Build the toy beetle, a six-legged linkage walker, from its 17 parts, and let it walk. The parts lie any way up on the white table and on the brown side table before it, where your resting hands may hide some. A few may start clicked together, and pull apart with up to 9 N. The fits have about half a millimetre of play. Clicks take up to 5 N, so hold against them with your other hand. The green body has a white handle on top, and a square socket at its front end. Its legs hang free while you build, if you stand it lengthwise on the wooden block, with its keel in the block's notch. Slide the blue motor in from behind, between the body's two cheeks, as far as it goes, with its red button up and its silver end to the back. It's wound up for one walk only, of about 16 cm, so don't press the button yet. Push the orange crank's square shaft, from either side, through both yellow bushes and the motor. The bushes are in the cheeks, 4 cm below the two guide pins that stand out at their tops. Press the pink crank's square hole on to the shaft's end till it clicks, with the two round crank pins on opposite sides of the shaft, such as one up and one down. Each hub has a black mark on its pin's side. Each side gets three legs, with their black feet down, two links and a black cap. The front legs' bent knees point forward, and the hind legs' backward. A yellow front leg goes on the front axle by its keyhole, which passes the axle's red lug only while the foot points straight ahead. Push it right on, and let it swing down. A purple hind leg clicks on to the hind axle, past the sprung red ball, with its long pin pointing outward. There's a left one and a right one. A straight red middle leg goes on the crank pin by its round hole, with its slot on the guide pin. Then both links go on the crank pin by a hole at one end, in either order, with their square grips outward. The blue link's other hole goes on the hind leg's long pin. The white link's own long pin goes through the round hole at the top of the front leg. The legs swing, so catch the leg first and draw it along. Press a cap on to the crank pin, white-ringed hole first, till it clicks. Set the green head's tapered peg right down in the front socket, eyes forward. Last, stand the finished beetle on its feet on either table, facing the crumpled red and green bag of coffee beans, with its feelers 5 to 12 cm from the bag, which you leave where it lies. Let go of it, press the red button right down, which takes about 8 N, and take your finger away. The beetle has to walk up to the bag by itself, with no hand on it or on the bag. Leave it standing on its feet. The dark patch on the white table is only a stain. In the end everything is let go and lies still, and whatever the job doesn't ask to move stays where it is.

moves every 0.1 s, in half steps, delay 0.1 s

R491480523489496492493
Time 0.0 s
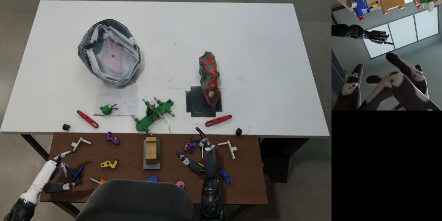C561 R517721344422443525560443557083e540764247 L427733326598494519480471593086e388749231

R479456544477490481493
R474440550479486478490
R476442551484486478493
R476460554482486477490
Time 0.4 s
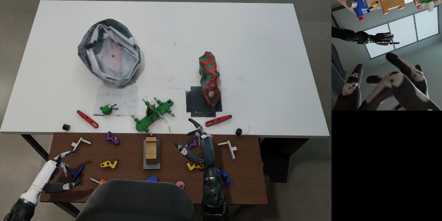C561 R513719352415457531550451571073e543763257 L427733326598494519480471593086e388749231

R475468556480486476492
R476478557480486476490
R475482559480484476493e462458594
R474496560477486476490e437456585
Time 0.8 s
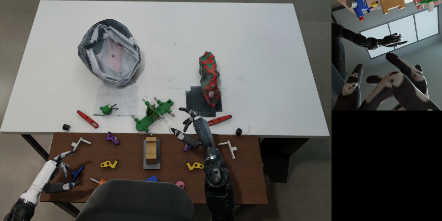C561 R510718363407478529536458584059e547757275 L427733326598494519480471593086e388749231

R453498555476484485492
R446506552476482485490
R464516558478486482493
R478504538488490489500
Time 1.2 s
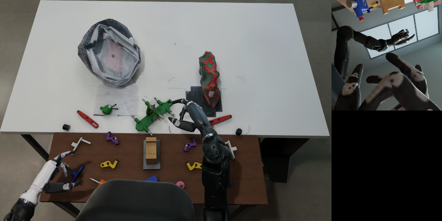C561 R505724374403496523523472593047e539749288 L427733326598494519480471593086e388749231

R484512536488492486500e484464540
R484530543481490482500e479458546
R476524534484490488500
R470520532487488491500
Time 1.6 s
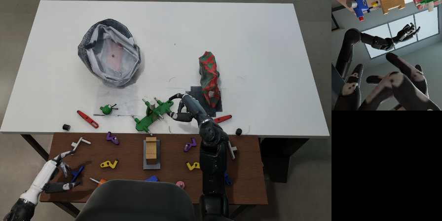C561 R503731381402509517516483597045e537742296 L427733326598494519480471593086e388749231

R479534539485490487500
R482540539483490486500e482454539
R491528533489494487500e480460532
R482518522490494493500
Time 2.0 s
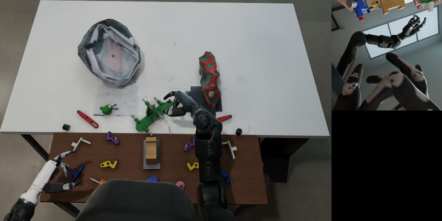C561 R500740388402519510509493599045e535735303 L427733326598494519480471593086e388749231

R480516515493494495500
R491512516496496495500
R493510513498496496500
R497506510498498496500
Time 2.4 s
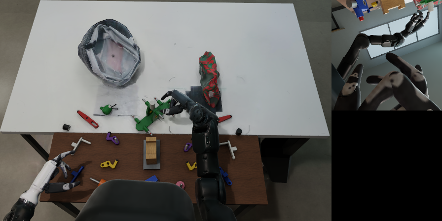C561 R497745390403522506505499600045e534731306 L427733326598494519480471593086e388749231

R497506510498498496500
R497506510
R500504510500498497500e490484510
R500504510498498496500e490484510
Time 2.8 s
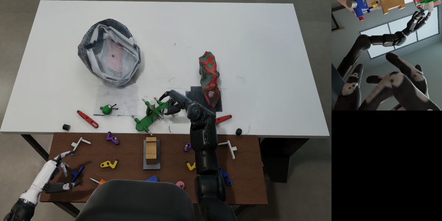C561 R496747392403525504504501600045e533729307 L427733326598494519480471593086e388749231

R494498505
R495492504
R499494502
R500496500
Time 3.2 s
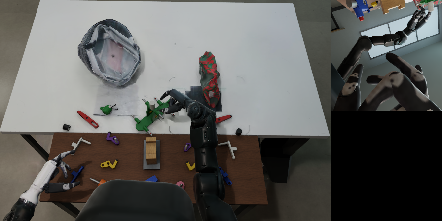C561 R496748393403526504504502600045e532727308 L427733326598494519480471593086e388749231

R500496500
R499496502
R500496503
hold
hold
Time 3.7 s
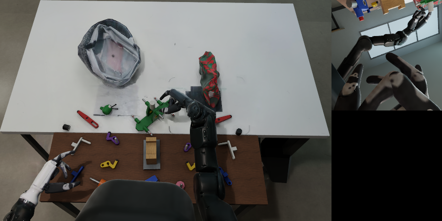C561 R496748393403526503504502600045e532727308 L427733326598494519480471593086e388749231

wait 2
R487502501
R476506503
R470508501
R471506499
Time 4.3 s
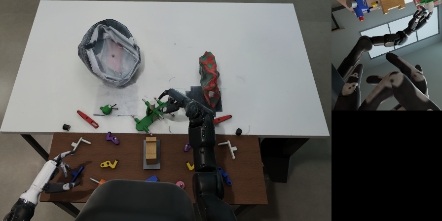C561 R494748393404526504504501600045e531727309 L427733326598494519480471593086e388749231

R477504498
R481504499
R483506500
R483506500
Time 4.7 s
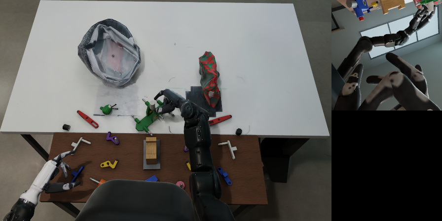C561 R490749393403526503503501600045e529726309 L427733326598494519480471593086e388749231

R481504499
R486504500
R493502500500500500460
R498502499500500500460
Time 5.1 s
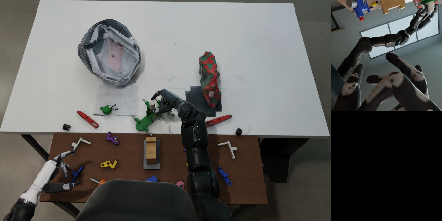C561 R488749393403526503503501600032e528726309 L427733326598494519480471593086e388749231

R498502499500500500485
R498504499499500502484
R498502499499500502484
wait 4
R498476499
R498450499
R497430500503498500490
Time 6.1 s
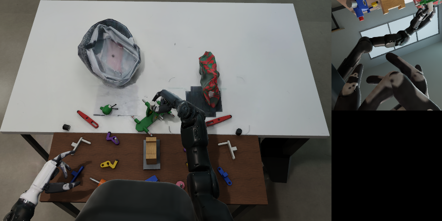C561 R488749393403526502503503600020e528725309 L427733326598494519480471593086e388749231

R498416503507494500490
R495420489513482502490
R492426477515472503490
R499440467513468502490
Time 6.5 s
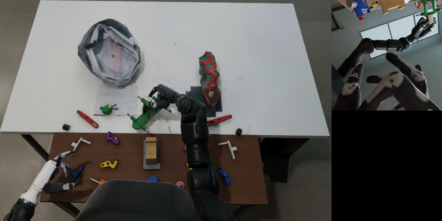C561 R485736389403524493493500600020e528723310 L427733326598494519480471593086e388749231

R504448461512466501490
R505458455510466500490
R506464450507466497490
R506474443505468496490
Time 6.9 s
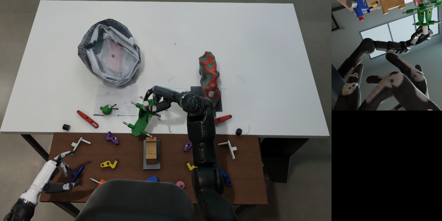C561 R483728379408523469468495594020e532722311 L427733326598494519480471593086e388749231

R508478441505468496490e550498506
R511486437502466497490e580494508
R533498447499474492490
R544500480500490493490
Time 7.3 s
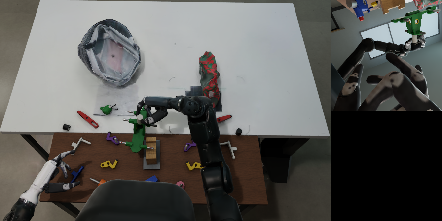C561 R480725364420525445442495582020e539722312 L427733326598494519480471593086e388749231

R536500481499490494490
R521498471498486496490e549486503
R520498475501488496490
R524494487502492497490
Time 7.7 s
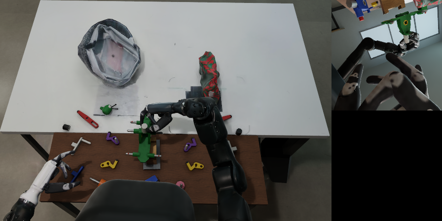C561 R483727358427525436434499575020e548721313 L427733326598494519480471593086e388749231

R518494486501492498490
R511496488
R511496491501496498490e532484503
R510502490498494499490e535482503
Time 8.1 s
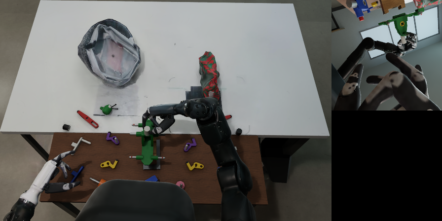C561 R485726355431525432430500571020e551720313 L427733326598494519480471593086e388749231

R518502498
R516496499503498500490
R509500494
R505500496e522484504
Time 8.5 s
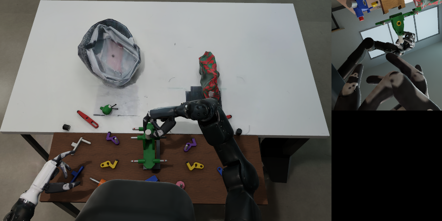C561 R486728353433526430428501569020e555718313 L427733326598494519480471593086e388749231

R506498499e522484504
R511492508
R509488509
R504490505
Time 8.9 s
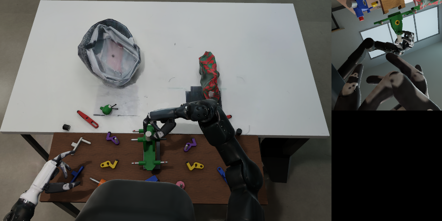C561 R486729352434525429427502569020e558717313 L427733326598494519480471593086e388749231

R503492502
R503494502
hold
hold
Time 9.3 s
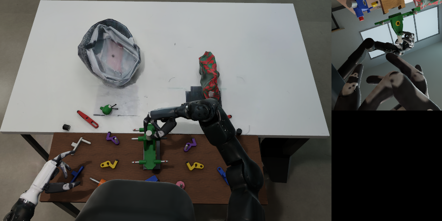C561 R487728352434526430427501569020e558717313 L427733326598494519480471593086e388749231

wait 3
R502504501
R505510503500498500490
R505508503
R502506501e515484503
Re515484503
R509500504
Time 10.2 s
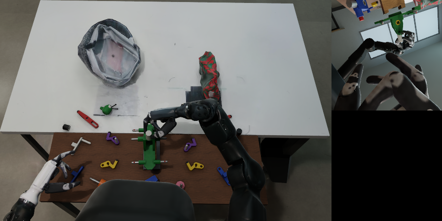C561 R487729352434525429427501568020e559716313 L427733326598494519480471593086e388749231

R507496505
hold
hold
R501504498
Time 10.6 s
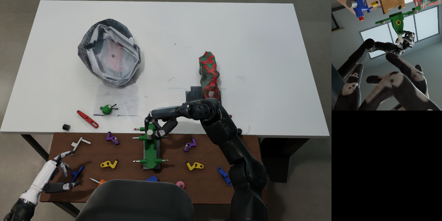C561 R488728353434526430427500568020e560715313 L427733326598494519480471593086e388749231

hold
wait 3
R500504500
R502506501
R500510500
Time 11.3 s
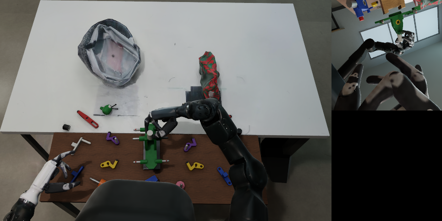C561 R488729353435526429427500568020e560715313 L427733326598494519480471593086e388749231

R500512500e516486502
R500512500e520482502
R510506507
R509508509
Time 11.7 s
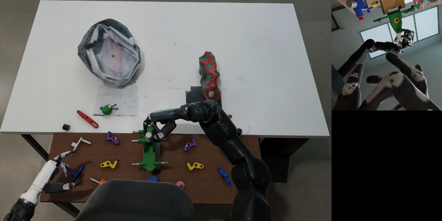C561 R487731352435525428426500567020e562713314 L427733326598494519480471593086e388749231

R502510504
R500508503e507492500
R499506502e506490502
R503498502
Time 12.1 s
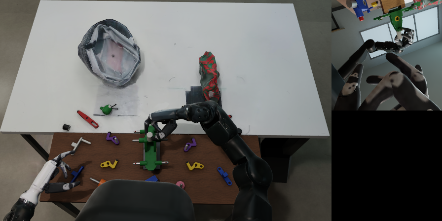C561 R487732353434526429427500568020e563713314 L427733326598494519480471593086e388749231

R502496501
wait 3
R502502501
R499504502
R499506502
R500506500
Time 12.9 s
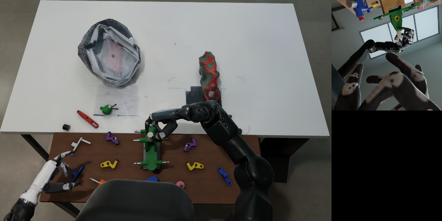C561 R488733353434526429427501568020e564712314 L427733326598494519480471593086e388749231

R502506501e506492502
R499506502e506492502
R503500502
R503502502
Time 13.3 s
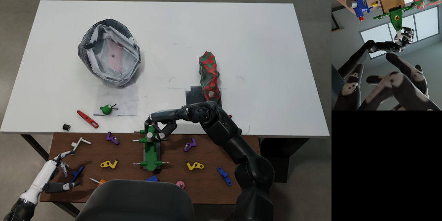C561 R487733353434526429427500568020e564711314 L427733326598494519480471593086e388749231

R503502502
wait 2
L504488515514506508494
L509476529528510513494
L516476533534514514494
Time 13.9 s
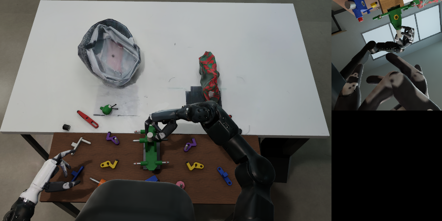C561 R488733353435526429427500568020e564711314 L428732327599496517483464592084e388749233

L516480529536514516500
L516486526534512514495
L517488524535512513500
L519490521535514513495
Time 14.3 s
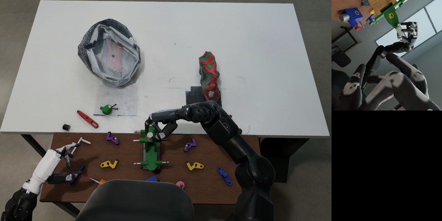C561 R488733353434526429427500568020e564711314 L431728332600505507498441581077e388750241

L519490518534512514500
L517492517534512514495
L521492515535514513500
L521494515535514513500e339336557
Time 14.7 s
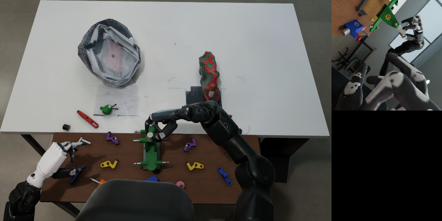C561 R488733353434526429427500568020e564711314 L436726335599513501509423563070e387748248

L516516502529518528500
L516516502531518529494
L519508504533516523494
L523502506533514519494
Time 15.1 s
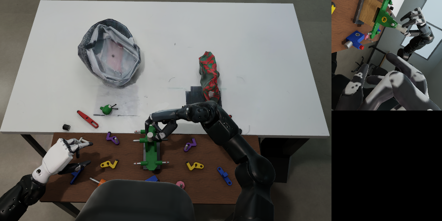C561 R488733353434526429427500568020e564711314 L439727336597526497525412541065e367725260

L524500507534514517500
L524500505536514516495e506480551
L524500505534514514500e509484546
L524504505533514516495
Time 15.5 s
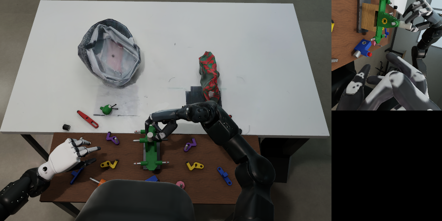C561 R488733353434526429427500568020e564711314 L445728336592538494538409515058e367720269

L524504505536512516500
L526506501535512513495
L528508498535514513500e511486540
L527508497535512513495e510480541
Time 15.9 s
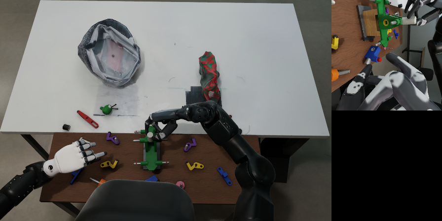C561 R488733353434526429427500568020e564711314 L449731335587550497550414489052e369720275

L526510494536514516500
L526510494534514514500
L527514493534512514500
L530516489535514513500
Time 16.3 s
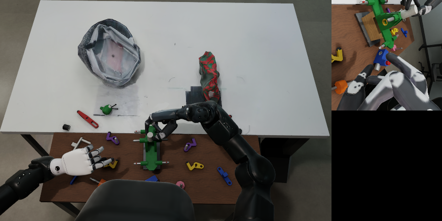C561 R488733353434526429427500568020e564711314 L454734333580560503557426464048e371718281

L531516488533514512500e512492528
L531516488532514513500e512488528
L530518482536516516500
L531518481535514513500
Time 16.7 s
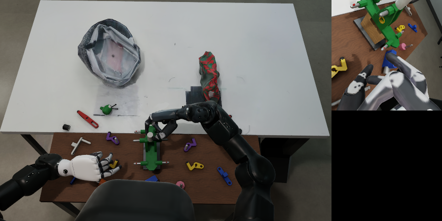C561 R488733353434526429427500568020e564711314 L459739330573567512560445442048e373718285

L534520477533514512500
L535526476532514513500
L535526476534514514500
L536528474532514513500
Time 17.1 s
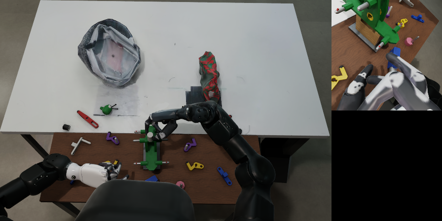C561 R488733353434526429427500568020e564711314 L465745325567571522558468425048e375719288

L533526474529512511500
L524516480520508507500e507492515
L518512481514506505500e503490512
L515514486513506507500
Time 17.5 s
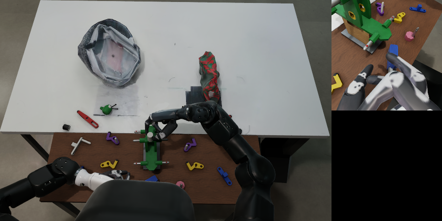C561 R488733353434526429427500568020e564711314 L471750321564571530554486417048e377720290

L514514488511504505500
L511510488510504503500
L511508488507504500500
L510508490506502502500
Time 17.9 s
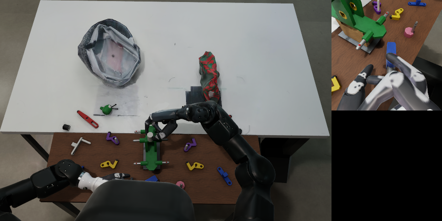C561 R488733353434526429427500568020e564711314 L472753318562571534552495415048e378719290

L510510490506502502500
L508510489506502502500
L507508490
L505502493
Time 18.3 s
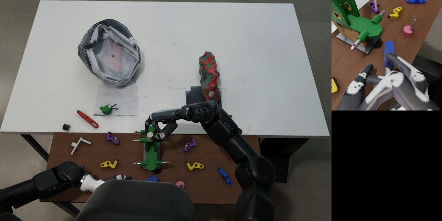C561 R488733353434526429427500568020e564711314 L474755317561570536551500414048e378720291

L504502498
hold
hold
hold
